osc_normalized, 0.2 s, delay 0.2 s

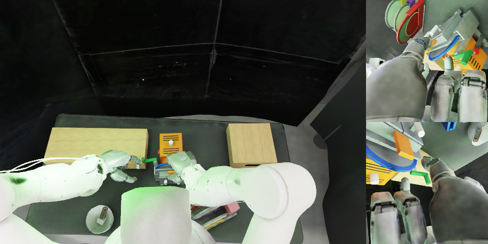R 374 -5 227, 8 25 -97, -100 -4 -9, 38, tips -50 -71 199, -47 -118 199, -26 -78 97, -6 -80 91, 13 -86 80. L 350 130 237, -16 -44 -89, 99 -8 -14, 38, tips -48 74 196, -47 120 196, -25 78 97, -4 81 92, 15 85 82. Camera 48 -43 1220, 48 0 -88, 4 -100 2

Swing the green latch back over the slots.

[0.484, -0.503, 0.227, -0.089, -0.113, -0.414, 0.15, 0.000, 0.000, 0.000, 0.000, 0.000, 0.000, 0.000, 0.000, 0.000, 0.000, 0.000, 0.000, 0.000, 0.000, 0.000, 0.000, 0.000, 0.000, 0.000, 0.000, 0.000, 0.16, 0.000, 0.000, 0.000, 0.000, 0.000, 0.000, 0.000, 0.000, 0.000, 0.000, 0.000, 0.000, 0.000, 0.000, 0.000]
